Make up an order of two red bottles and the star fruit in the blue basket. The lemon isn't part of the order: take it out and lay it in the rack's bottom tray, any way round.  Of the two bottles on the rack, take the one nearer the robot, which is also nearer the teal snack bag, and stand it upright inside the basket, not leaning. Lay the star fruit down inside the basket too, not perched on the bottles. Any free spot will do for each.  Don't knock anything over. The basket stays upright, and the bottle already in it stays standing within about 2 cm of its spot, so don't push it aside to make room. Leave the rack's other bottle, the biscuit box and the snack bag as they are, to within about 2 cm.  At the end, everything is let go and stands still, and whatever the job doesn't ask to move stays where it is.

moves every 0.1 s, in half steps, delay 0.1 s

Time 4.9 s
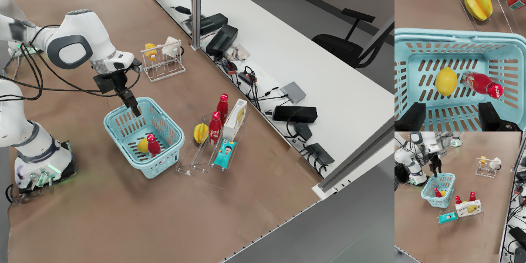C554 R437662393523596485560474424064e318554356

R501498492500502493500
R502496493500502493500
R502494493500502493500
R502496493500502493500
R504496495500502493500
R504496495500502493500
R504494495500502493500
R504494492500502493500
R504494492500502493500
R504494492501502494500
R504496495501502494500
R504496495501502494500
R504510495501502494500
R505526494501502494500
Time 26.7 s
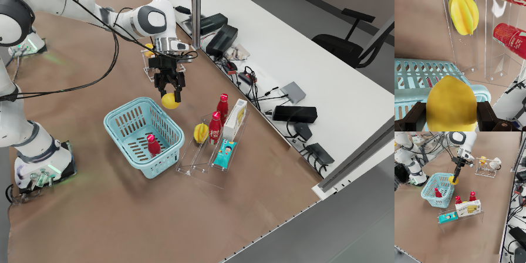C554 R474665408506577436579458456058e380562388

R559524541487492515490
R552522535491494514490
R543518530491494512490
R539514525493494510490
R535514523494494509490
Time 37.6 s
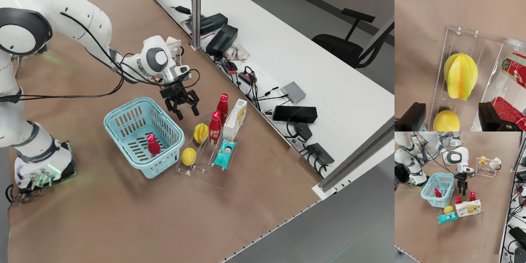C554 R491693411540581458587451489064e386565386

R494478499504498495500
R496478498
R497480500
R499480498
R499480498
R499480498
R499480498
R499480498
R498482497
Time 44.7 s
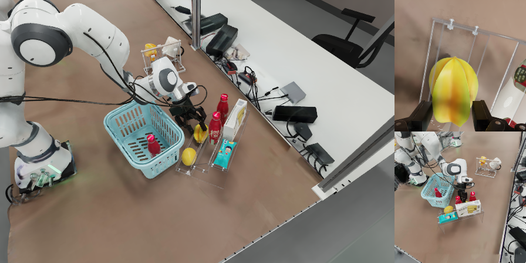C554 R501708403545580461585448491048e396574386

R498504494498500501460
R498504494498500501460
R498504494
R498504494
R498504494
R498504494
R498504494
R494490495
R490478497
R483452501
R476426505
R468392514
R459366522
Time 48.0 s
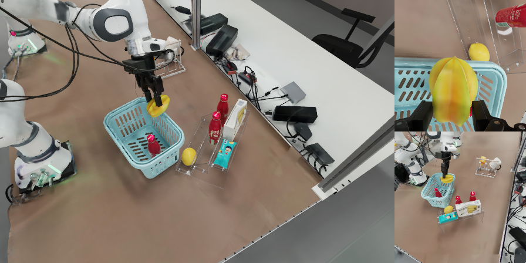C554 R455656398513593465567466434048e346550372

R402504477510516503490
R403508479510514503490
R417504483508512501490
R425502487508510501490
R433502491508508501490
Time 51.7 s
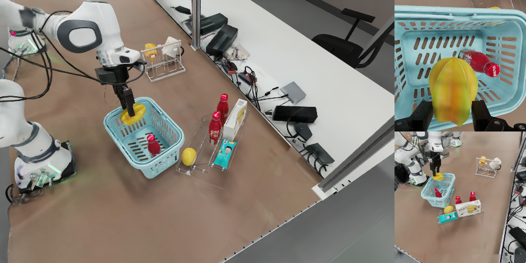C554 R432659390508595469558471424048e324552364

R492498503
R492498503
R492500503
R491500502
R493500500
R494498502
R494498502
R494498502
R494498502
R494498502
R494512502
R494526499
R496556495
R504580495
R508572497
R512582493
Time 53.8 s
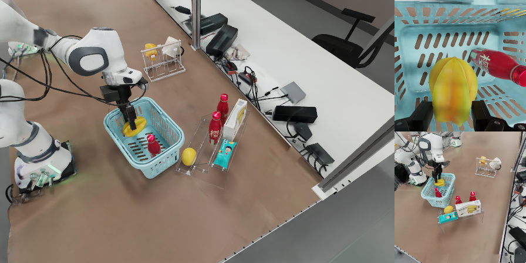C554 R430680389507595471558472423048e333550366

R519586483
R522584483
R520566487
R519564485
R517560487
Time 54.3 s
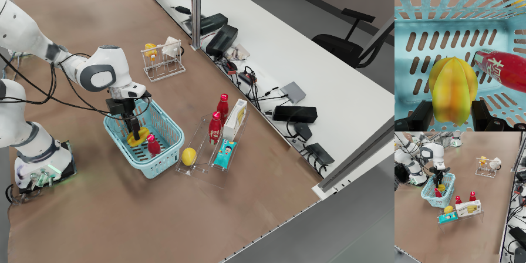C554 R431694387506595470558472423048e345550370

R516550488
R514548489
R514544489
R516540491
R514536492
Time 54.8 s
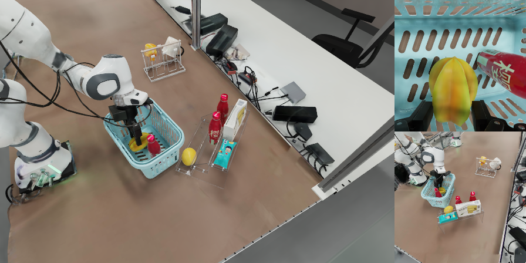C554 R431701385507595470557471423048e352550372

R514530495
R514528495
R516528495
R515530493500496497490
R516526495
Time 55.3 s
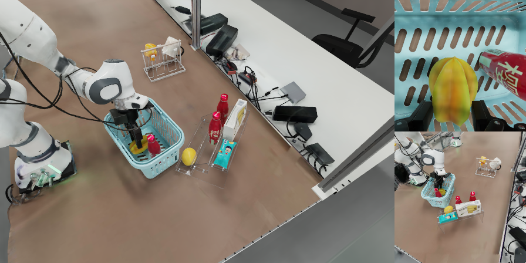C554 R432705384507595469557471423048e356551373

R515520496
R514516499
R514512499
R516510501
R516510501
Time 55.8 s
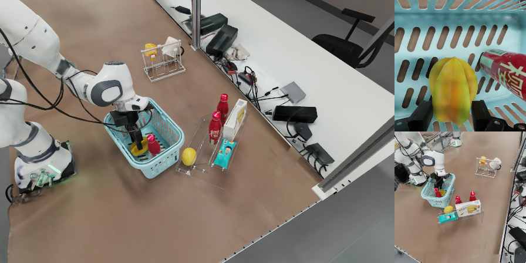C554 R431706384507595469558471424048e358551373

R516510501
R514510499
R514510499
R514508499
R513506500
R513506500
R511506501
R511506501
R511506501
R511506501
R511506501
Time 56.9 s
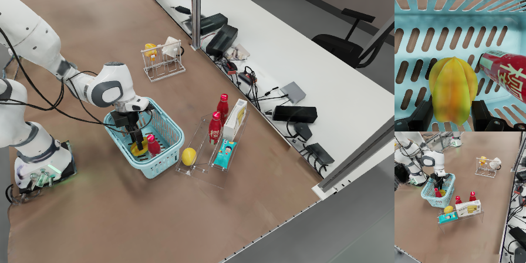C554 R432707383507595470558471424048e359552373

R510506500
R507504500
R503504500
hold
hold
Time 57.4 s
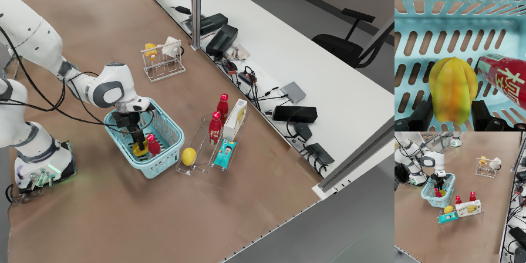C554 R434707383508595470558471424048e360552373

hold
hold
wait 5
R498502501498500501514
R498502501498500501511
R498502501498500501511
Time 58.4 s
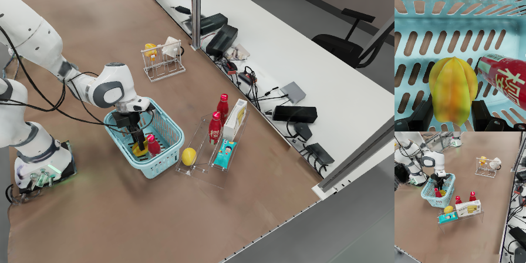C554 R434707383508595470558471424050e360552373

R500500500500500500506
R503494500
R504490499
R504490499
R504490499
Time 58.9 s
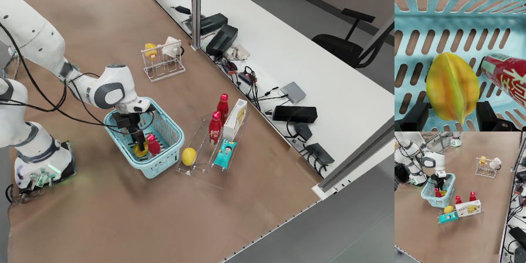C554 R433709384507595470559471424058e361552373

R504490499
R503490498
R503490498
R501474502
R501460504
R498426514
R492396519
R499364528
R505346536498498504500
R528342547501500504500
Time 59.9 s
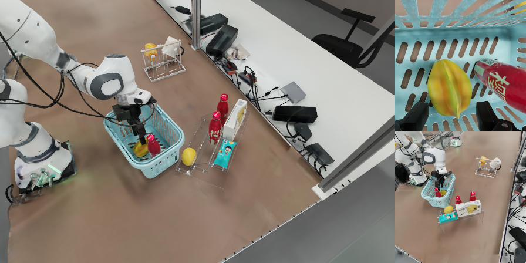C554 R436698387509595470557471423058e354551372

R546348553504504505500
R569366548509516506500
R584382541513526507500
R585408526516534508500
R584432514519538508500
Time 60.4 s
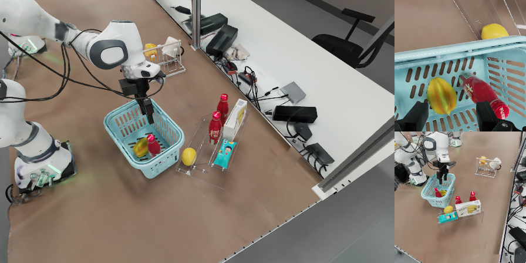C554 R450672395509596473548472417058e347550371

R563458507517532509500
R561470501518538507500
R562470503519542505500
R544474504515534506500
R550470502516534505500
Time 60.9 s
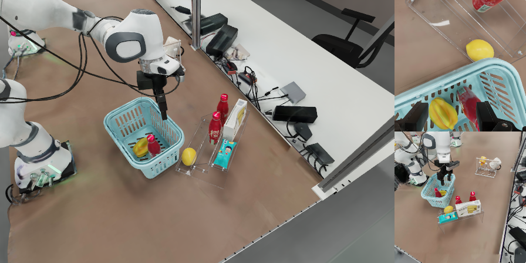C554 R466665394506598481527480406058e356551372

R555468503517534502500
R552468505515532503500
R560464502515532503500
R565464503515530503500
R574462501516530501500
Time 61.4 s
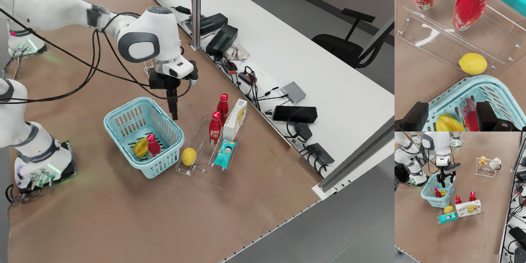C554 R478661391506599488507487401058e364553372

R555468506512524503500
R558468506512520503500
R560466507512518503500
R570460506512520503500
R556466507511516504500
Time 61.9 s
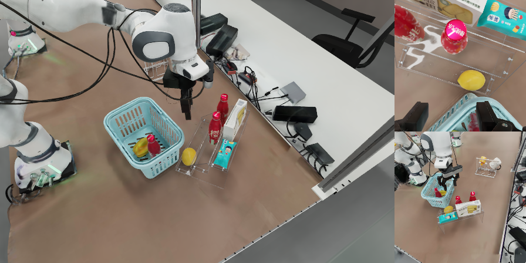C554 R493656389508599492492493401058e373556373

R560464507511514504500
R562466508509512506500
R562464508508510504500
R549468511508508504500
R541472514508506504500
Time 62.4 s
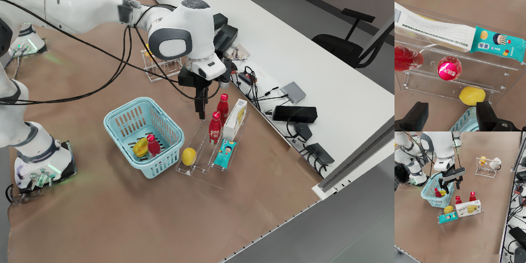C554 R506652386510599494483496402058e382560373

R532474516508504507500
R525472516508504507500
R521474517508504507500
R513476517506502505500
R506478518506502505500
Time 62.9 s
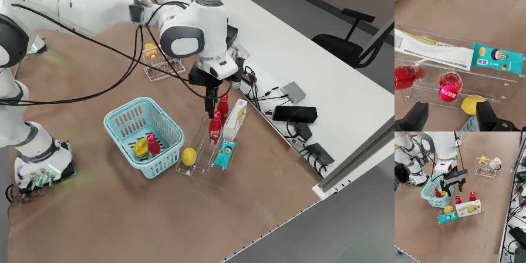C554 R514650385511599495479497402058e388565374

R503478520506500505500
R502478519508500507500
R503478518508500507500
R501478517508502507500
R496480518506500505500
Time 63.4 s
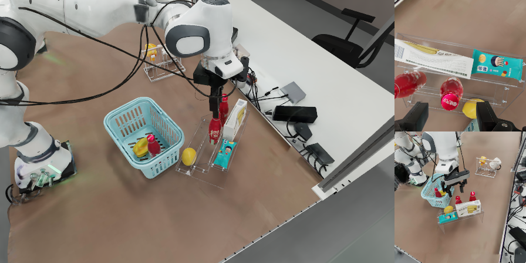C554 R518648384511599495478497402058e391567374

R490482520506500505500
R487484523506498505500
R484484522506498505500
R484484522508498507500
R484484522508498507500
R484484522506498505500
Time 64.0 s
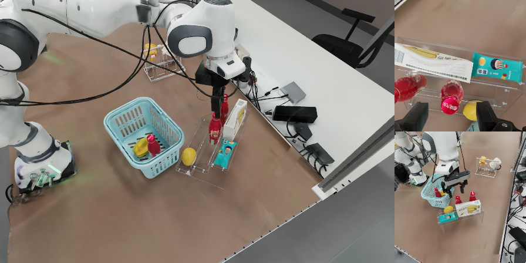C554 R519648384511599495477498403058e392568374

R483484521506498505500
R481484522506498505500
R481482522506498505500
R481482522506498505500
R481482522506498505500
R481482522506498505500
R480494520506498505500
R481506517504498505500
R481530512502496503500
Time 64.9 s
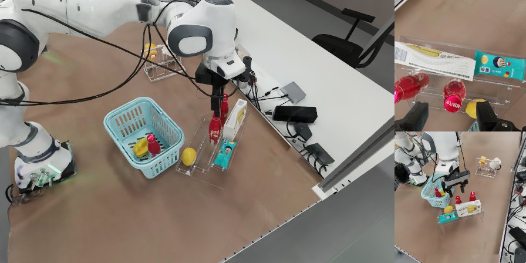C554 R518648385510599497477500403058e393568374

R480548507
R482546506
R489546506
R495542506
R498536507
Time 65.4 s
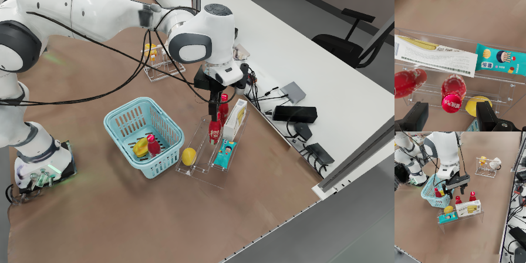C554 R516655386507600497477499403058e393568374

R498532507
R498528507
R499524508
R499522508
R500522507
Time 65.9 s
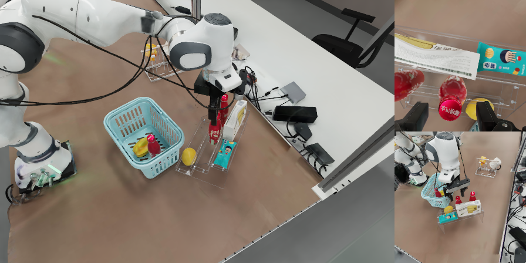C554 R516660386507600497477499403058e394569374

R500522507
R500520507
R499514508
R498508507
R498504507
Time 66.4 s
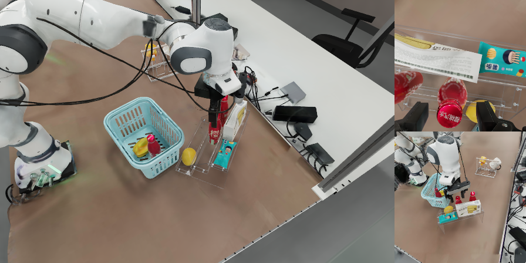C554 R517663386507600497477499403058e395569374

R498502507
R498502507
R497502510
R496502508
R494500505
R494498502
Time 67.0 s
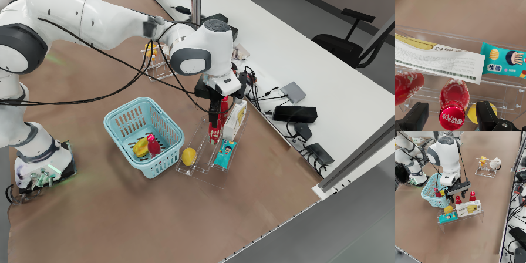C554 R517664386508600498477500403058e395569375

R493496500
R493496500
R494496502
R494496502
R494494502500496500460
R494494502500496500460
R494494502500496500460
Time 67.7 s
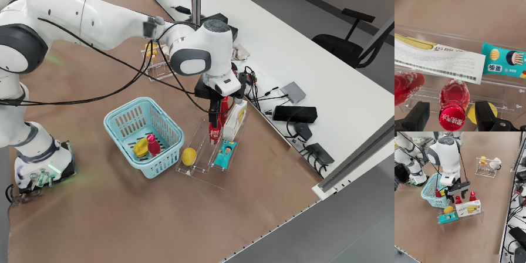C554 R517664386509600498477500403052e395569375

R494494502500498500460
R493494500500498500460
R493496500500498500465
R493496500500498500470
R494496502500498500470
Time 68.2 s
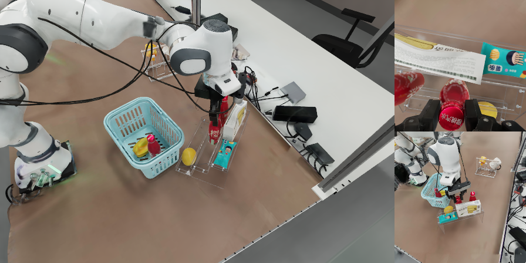C554 R517664386509600498477500403030e395569375

R494496502500498500470
R494496502
R494496502
R494496502
R493496500
R491480502
R491464502
R490440503
R487418503
